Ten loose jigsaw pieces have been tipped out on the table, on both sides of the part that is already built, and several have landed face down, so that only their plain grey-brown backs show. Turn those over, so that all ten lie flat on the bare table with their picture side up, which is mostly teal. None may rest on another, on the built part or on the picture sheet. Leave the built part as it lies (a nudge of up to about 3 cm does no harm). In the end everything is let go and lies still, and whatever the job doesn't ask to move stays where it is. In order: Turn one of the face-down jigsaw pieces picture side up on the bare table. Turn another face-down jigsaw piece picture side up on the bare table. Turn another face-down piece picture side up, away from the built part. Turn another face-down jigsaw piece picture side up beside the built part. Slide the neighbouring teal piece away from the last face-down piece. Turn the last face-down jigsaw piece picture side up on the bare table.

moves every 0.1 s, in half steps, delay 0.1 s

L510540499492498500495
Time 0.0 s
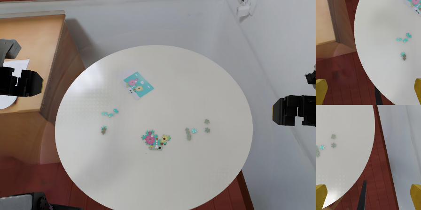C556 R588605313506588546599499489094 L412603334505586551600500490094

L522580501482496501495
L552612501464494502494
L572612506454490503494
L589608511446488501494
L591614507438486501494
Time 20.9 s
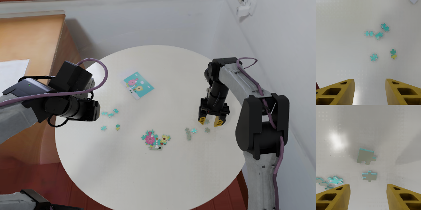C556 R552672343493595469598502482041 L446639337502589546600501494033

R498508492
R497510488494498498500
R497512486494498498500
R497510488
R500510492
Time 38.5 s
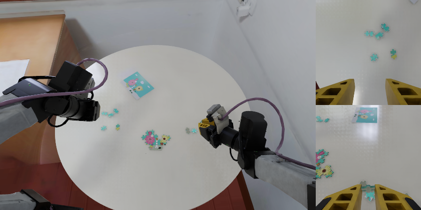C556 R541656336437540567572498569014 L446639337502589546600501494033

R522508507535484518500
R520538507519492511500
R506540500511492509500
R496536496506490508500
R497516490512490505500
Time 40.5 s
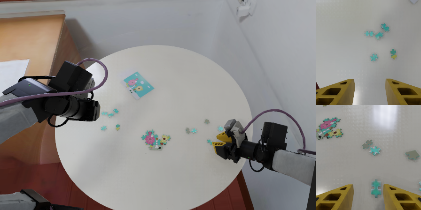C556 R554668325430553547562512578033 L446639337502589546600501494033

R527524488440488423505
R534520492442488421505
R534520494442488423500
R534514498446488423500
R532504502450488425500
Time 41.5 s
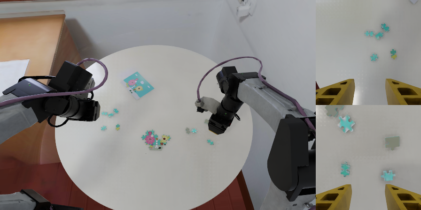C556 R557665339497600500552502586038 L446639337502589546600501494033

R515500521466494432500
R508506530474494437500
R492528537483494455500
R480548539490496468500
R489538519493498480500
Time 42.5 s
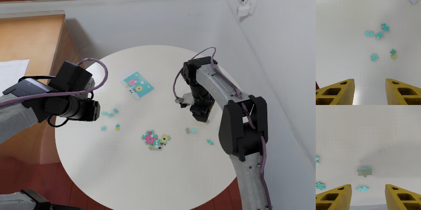C556 R551671352533594488544496590038 L446639337502589546600501494033

R510500495498502492500
R510500495498502492500
R510500495498502492500
R510500495498502492500
R508502496498502494500
R504502498
R502504498
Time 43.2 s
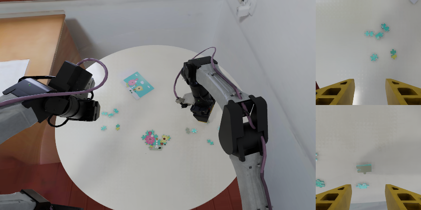C556 R552670352535593488545495589038 L446639337502589546600501494033

R502506498
R500508498
R500508498
R500508498
R500508498
R500508498
R500508498
R500508498
R500508498
R500508498
R500508498
R500506498
hold
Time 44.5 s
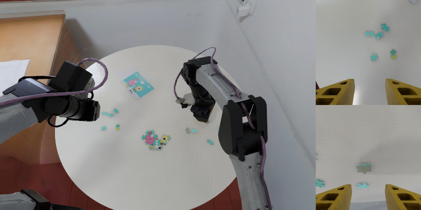C556 R552671351535593487545495589038 L446639337502589546600501494033

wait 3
R500506500498498498500
R498512498496496498500
R498514498496496498500
R498516498494496500500
R498516498494494500500
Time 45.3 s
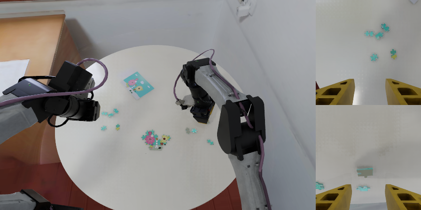C556 R553673351536592485545497589038 L446639337502589546600501494033

R498516498494494500500
R498516498494494500500
R498516498494494500500
R498514498494496500500
R498514498494496500500
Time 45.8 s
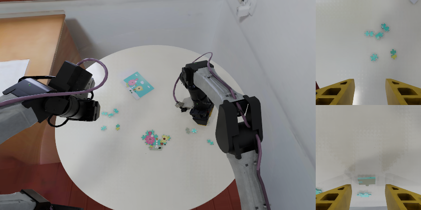C556 R553676351537591483544499590038 L446639337502589546600501494033

R498512496496496500500
R500512494494496500500
R500514494494496500500
R500518492494496500500
R500520492492496500500
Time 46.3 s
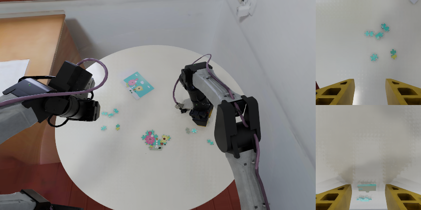C556 R553678350538591481544500590038 L446639337502589546600501494033

R499524490492496500500
R499528490490496499500
R501532488488496499500
R501536488488496501500
R500500500500500500500
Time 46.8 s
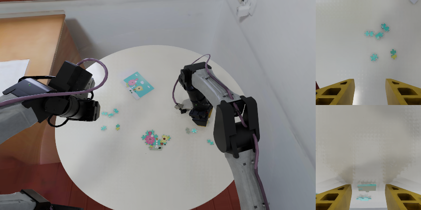C556 R553678350539590481543500590038 L446639337502589546600501494033

hold
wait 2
R500502500500500500476
R500502500500500500476
R500502500500500500486
hold
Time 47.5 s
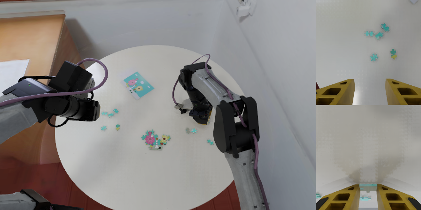C556 R553678350539590481543500590019 L446639337502589546600501494033

hold
hold
R500502500500500500506
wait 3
R500484500502500506500
R498468500505500512500
R490442505516498533500
R480416509527496555500
R461402514540496576500
R446396529553496587500
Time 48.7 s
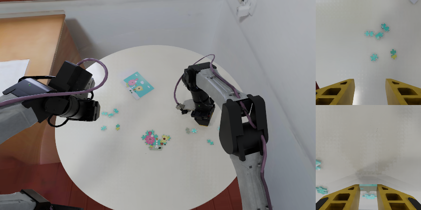C556 R553674348529594483543503590019 L446639337502589546600501494033

R419410529559494593500
R400424530561490597500
R389432526562490599500
R385428528566490598500
R387418526568490598500
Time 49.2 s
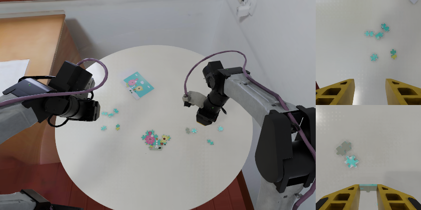C556 R543664344481598508544502590019 L446639337502589546600501494033

R397406524569492596500
R407404515567494592500
R416404507565494587500
R426410498558494579500
R434412494556494573500
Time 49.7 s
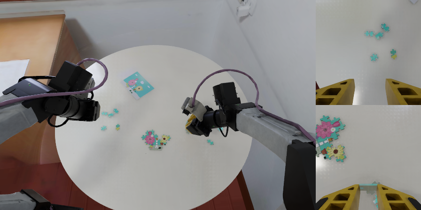C556 R529662338440574530544500590019 L446639337502589546600501494033

R440412493554492567500
R443410491554492563500
R448406493553490559500
R449406489551490555500
R455412488551490549500
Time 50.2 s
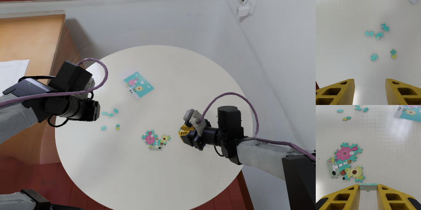C556 R522662331421546541547500589019 L446639337502589546600501494033

R459428484547490543500
R469476478530490530500
R474510473517488519500
R481516479513488513500
R483512481513486511500
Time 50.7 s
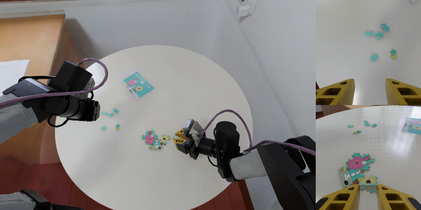C556 R517666326415531542545502589019 L446639337502589546600501494033

R493492486519486513500
R503482488525486513500
R521482477521486513500
R536486470517486511500
R549492453503486510521
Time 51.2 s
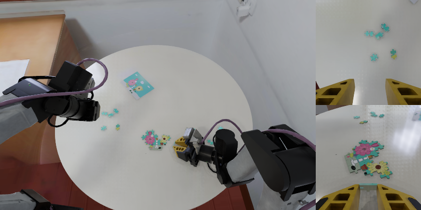C556 R519673322413530539542505591019 L446639337502589546600501494033

R555496441490484509521
R535470450492484506513
R516450463494488506500
R499452476498484498500
R495462482498482492500
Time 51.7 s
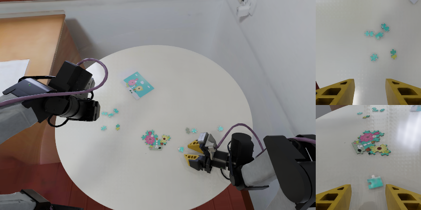C556 R528671316412530536541513590038 L446639337502589546600501494033

R499482486493480482500
R501492484491480478500
R509502477488478469500
R512510471486476461500
R523510473483472449500
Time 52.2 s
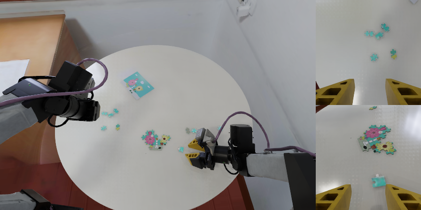C556 R529670315414544525534515593038 L446639337502589546600501494033

R532510472483468439500
R541502488486466431500
R548500501488464425500
R547496517490464424500
R547494525492466424500
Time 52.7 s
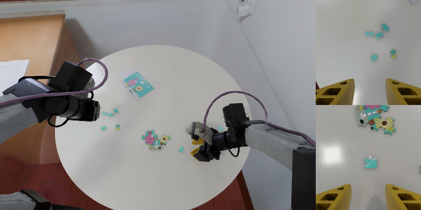C556 R534670319435576507524511597038 L446639337502589546600501494033

R544488530496468426500
R544484534500470426500
R540480542504472428500
R539480548508474427500
R537482554512476427500
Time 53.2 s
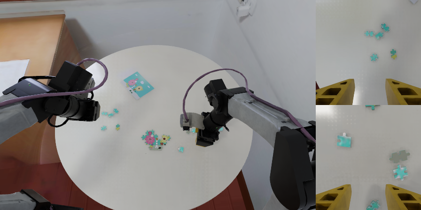C556 R539668329474597499509503600038 L446639337502589546600501494033

R535482556514478427500
R521486559518480433500
R507490562523480441500
R490508539514482459500
R479524517505484474500
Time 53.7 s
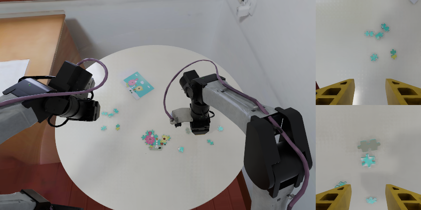C556 R540668340514599507494494600038 L446639337502589546600501494033

R484516507501490486500
R492502506502494494500
R497488512
R499484512506498502500
R497484510
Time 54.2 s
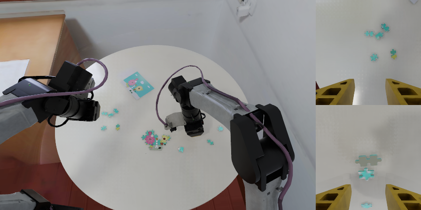C556 R538673340523597507488496599038 L446639337502589546600501494033

R497484510
R497484510
R497486510
R497484510
R497486510
R497486510
R497484510
R497484510
R497484510
R497486510
R497486510
R497486510
R497486510
R497486510
R498486508
R498490504
R498492502
R498492502
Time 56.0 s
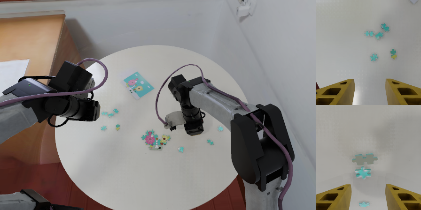C556 R538672341523597508487495599038 L446639337502589546600501494033

R500492502
R500492502
R502498502500500500500
R502502502
R504506500498502498500
R504512500
R506518498496502498500
R508524496494502496500
R508528496492502496500
R508530496492502496500
R508530494492502496500
R508526494492502496500
R506526494492502496500
R506528494492502496500
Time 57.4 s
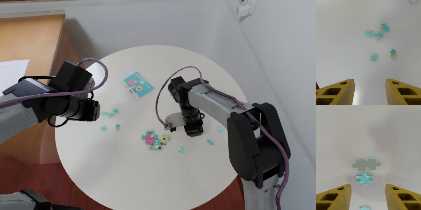C556 R538675341524597505487498599038 L446639337502589546600501494033

R508528494492502496500
R508528492492502496500
R508526492492502496500
R508528492492502496500
R508528492492502496500
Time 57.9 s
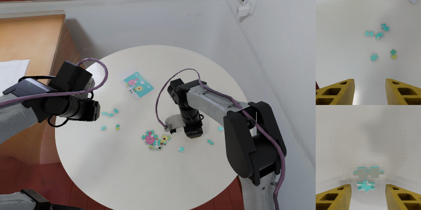C556 R538677340525597503487500599038 L446639337502589546600501494033

R507528490492502496500
R507532490490502497500
R509536487490502495500
R509540487488502495500
R500500500500500500500
hold
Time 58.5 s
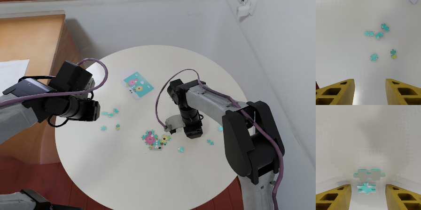C556 R538678340526597502487502599038 L446639337502589546600501494033

hold
hold
R500502500500500500475
R500502500500500500475
R500502500500500500486
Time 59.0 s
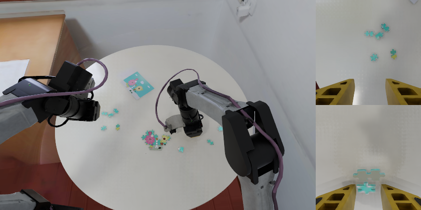C556 R538678340526597502487502599023 L446639337502589546600501494033

hold
hold
hold
R502502498500500500506
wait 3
R502502496
R502502496
R502502496
R502502496
R502502496
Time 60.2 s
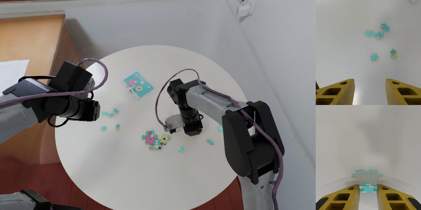C556 R538678340525597503487501599019 L446639337502589546600501494033

R502502496
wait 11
R502498498
R502494498
R507490488
R513486479
R518490471
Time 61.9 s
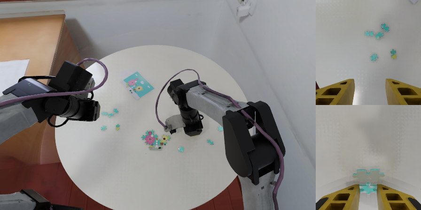C556 R539678339526597502487501599019 L446639337502589546600501494033

R519490475
R511494487
R504498498
R498500508506500504500
R496502508
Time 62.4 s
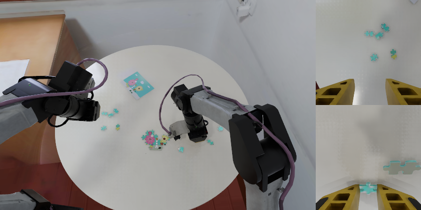C556 R542678334527596500487503599019 L446639337502589546600501494033

R496502508
R496502508
R496502508502502504514
R496502508502502502510
R497502510502502504506
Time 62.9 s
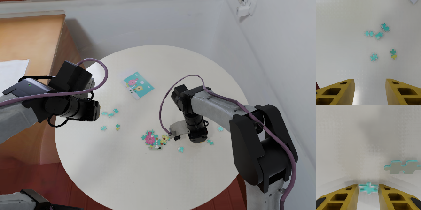C556 R542678333527596501486503599026 L446639337502589546600501494033

R495502512
R495502512
R495502512
R496478508502506506500
R498452504501512510500
R496436504501538512500
R490420505503564512500
R480430505507584510500
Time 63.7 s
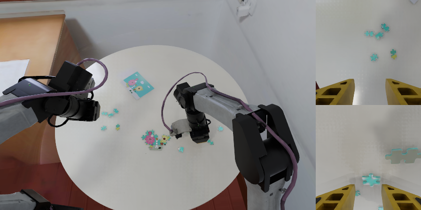C556 R543674334525597497495504600029 L446639337502589546600501494033

R478450497504596508500
R477476489498600504500
R477494489494602502500
R476500495494598502500
R476498499496594500500
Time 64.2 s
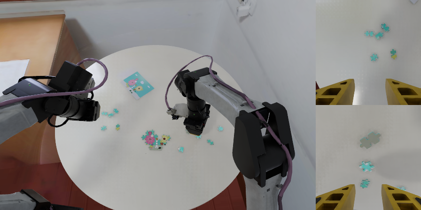C556 R540667335519598490546501589029 L446639337502589546600501494033

R474492505498592500504
R472492508498590500500
R470496510496588500500
R470500510496586500500
R470502510494584500500
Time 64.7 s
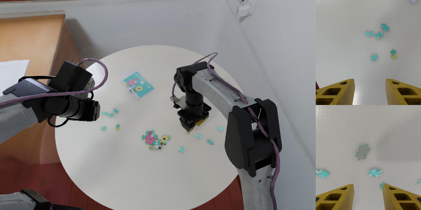C556 R536667337512598482583500555032 L446639337502589546600501494033

R472504508492582500500
R479514515492560500500
R485524523492540498500
R489520517494524500500
R490510509494514500500
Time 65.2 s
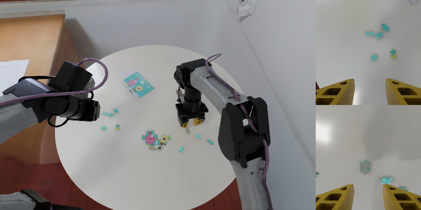C556 R533670341505597476598500522032 L446639337502589546600501494033

R494498500496510502500
R492492502498508502500
R494496502498506502500
R494496502
R494496504
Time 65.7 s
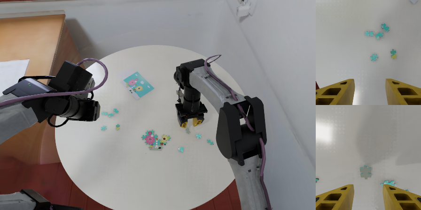C556 R533671341505596474598501519032 L446639337502589546600501494033

R492496504
R492496504
R494498504
R494498502
R494498502
R494498502
R494498502
R494498502
R494498504
R494498504
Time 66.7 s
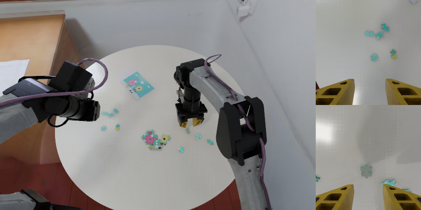C556 R533671341504596474598501519032 L446639337502589546600501494033

R494500504
R496500502
R496500502
R496500502
R496500502
R496500502
hold
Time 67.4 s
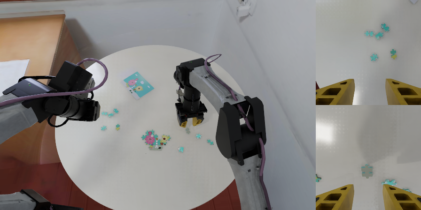C556 R532671341504596474598501518032 L446639337502589546600501494033

hold
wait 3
R500506498
R498512498498500498500
R498516496
R498520494496498498500
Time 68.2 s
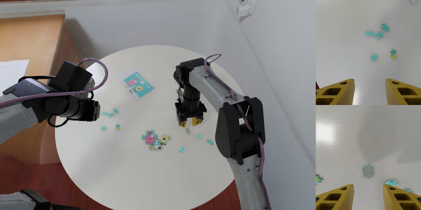C556 R532671341503596473599501517032 L446639337502589546600501494033

R496520494496498498500
R496520494
R496522494496498498500
R498524494496498498500
R500524494496498498500
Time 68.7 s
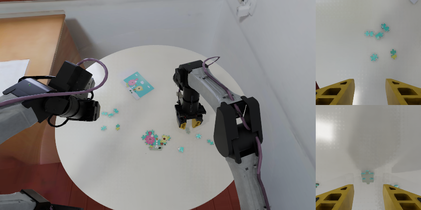C556 R532674341504595470599501516032 L446639337502589546600501494033

R500522496496498498500
R500522496496498498500
R500522494
R498520496496498498500
R498518496
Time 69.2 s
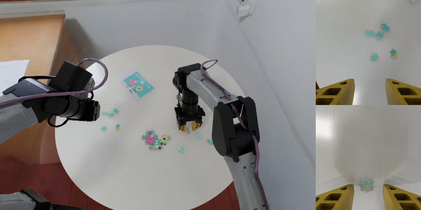C556 R533677340505594467599500516032 L446639337502589546600501494033

R500520496496498498500
R500522494
R500526492494498496500
R500530492494498496500
R501536490492498496500
R500500500500500500500
